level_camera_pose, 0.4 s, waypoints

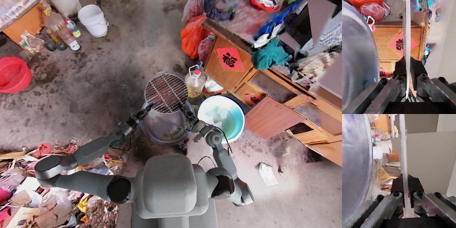R 41 1038 400, -69 -3 73, 1 -100 -3, 7. L -126 1036 403, 70 0 72, 0 -100 0, 7. Camera 1569, -1 95 31, 100 1 0
R510759350431497573501400497007 L468759351570500572500400500007

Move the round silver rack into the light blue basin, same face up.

R510759350431497573501400497000 L469759351570501571500400501045
